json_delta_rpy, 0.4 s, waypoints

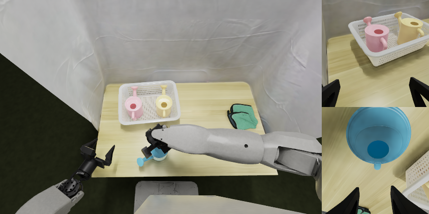R 345 31 188, 13 -18 -97, 80 60 0, 40. L 329 317 187, 89 -34 -31, -36 -93 0, 89. Base. Head 0 64. Camera 164 64 926, 44 -1 -90, 1 -100 1

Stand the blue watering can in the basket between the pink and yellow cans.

{"right": {"position": {"x": 13.8, "y": -1.5, "z": -15.7}, "rotation": {"roll": 2.0, "pitch": -0.5, "yaw": 0.0}, "grip": 0.45}, "left": {"position": {"x": -0.1, "y": -0.1, "z": -0.1}, "rotation": {"roll": 0.0, "pitch": 0.0, "yaw": -0.1}, "grip": 1.00}, "base": {"forward": 0.0, "left": -0.1, "turn_left": 0.0}}
